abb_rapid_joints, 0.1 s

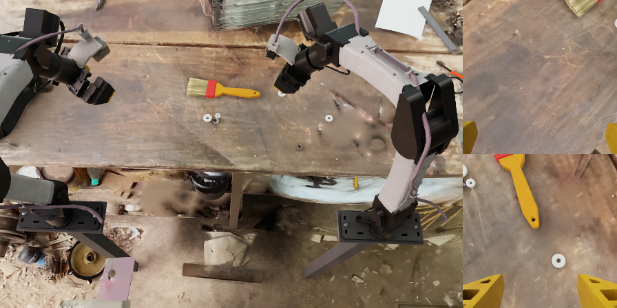R joints 29 106 85 -45 -16 -34, 360 -146 133, 21 44 -87, 92 -40 2, 53. L joints -5 76 65 -55 23 32, 293 312 176, 32 -41 -85, -67 -73 10, 93. Camera -253 -15 1011, 40 0 -92, 3 -100 2
T_ROB_R: MoveAbsJ [29.0,105.6,84.7,-44.9,-16.0,-34.1], vmax, fine, tool0;
T_ROB_R: g_MoveTo 53.3;
T_ROB_L: MoveAbsJ [-4.9,76.5,64.5,-55.5,23.2,31.9], vmax, fine, tool0;
T_ROB_L: g_MoveTo 93.4;

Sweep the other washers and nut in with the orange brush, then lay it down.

T_ROB_R: MoveAbsJ [31.6,113.0,91.9,-44.3,-19.1,-39.7], vmax, fine, tool0;
T_ROB_R: g_MoveTo 52.1;
T_ROB_L: MoveAbsJ [2.5,72.5,68.8,-60.6,24.3,35.0], vmax, fine, tool0;
T_ROB_L: g_MoveTo 94.0;
